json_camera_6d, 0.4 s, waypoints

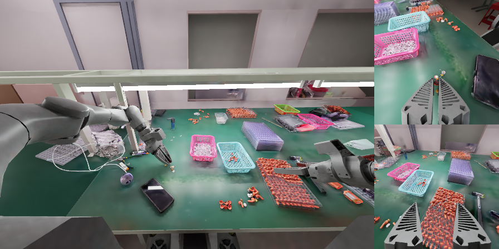R 448 192 564, -18 27 95, 97 -13 22, 118. L -106 216 733, 54 80 26, -33 49 -81, 14. Base. Camera 570, -1 -88 -47
{"right": {"position": [0.448, 0.192, 0.564], "rotation": [-0.184, -0.953, 0.239, 0.967, -0.131, 0.221], "gripper": 0.118}, "left": {"position": [-0.106, 0.216, 0.733], "rotation": [0.778, -0.348, -0.523, -0.328, 0.486, -0.810], "gripper": 0.014}, "base": [0.000, 0.000, 0.000]}

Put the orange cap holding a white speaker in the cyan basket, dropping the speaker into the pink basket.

{"right": {"position": [0.448, 0.192, 0.564], "rotation": [-0.184, -0.953, 0.241, 0.966, -0.130, 0.221], "gripper": 0.118}, "left": {"position": [-0.062, 0.164, 0.728], "rotation": [0.780, -0.556, -0.288, 0.054, 0.519, -0.853], "gripper": 0.000}, "base": [0.000, 0.000, 0.000]}
